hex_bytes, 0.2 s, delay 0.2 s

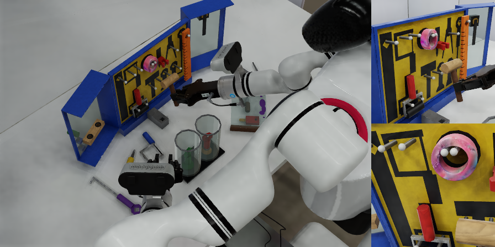R -22 957 817, -83 50 27, 40 19 89, 12. L -47 900 580, 4 42 91, 100 0 -4, 22. Camera 1050, 0 80 60, 100 0 0

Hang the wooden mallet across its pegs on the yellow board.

8047F280580F8137F9FFF800800800800800800A49
